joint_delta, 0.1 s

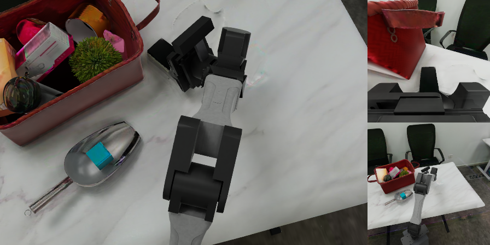R joints -50 131 92 -10 -50 -40, 430 -331 21, 86 18 -48, 19 -98 -2, 49. Camera 1 -33 959, 31 -22 -93, -58 -81 0

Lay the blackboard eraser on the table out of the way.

R484465515441492486457
